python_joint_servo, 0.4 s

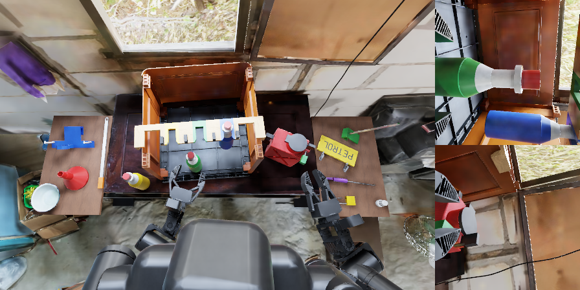R joints 77 -63 -8 -124 -41 -50 -14, 284 -315 227, 96 27 -6, 25 -95 -19, 33. L joints 36 23 -22 -112 2 -18 15, 332 108 109, 96 -27 -9, -28 -96 0, 85. Camera 150 -1 1049, 28 1 -96, 0 -100 -1
right.servo_j([1.345, -1.095, -0.134, -2.164, -0.720, -0.870, -0.237])
right.gripper.move(0.033)
left.servo_j([0.621, 0.398, -0.391, -1.954, 0.041, -0.313, 0.258])
left.gripper.move(0.085)

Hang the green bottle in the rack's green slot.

right.servo_j([1.595, -1.267, -0.476, -1.990, -1.141, -0.922, 0.390])
right.gripper.move(0.034)
left.servo_j([0.620, 0.398, -0.391, -1.954, 0.041, -0.315, 0.258])
left.gripper.move(0.084)
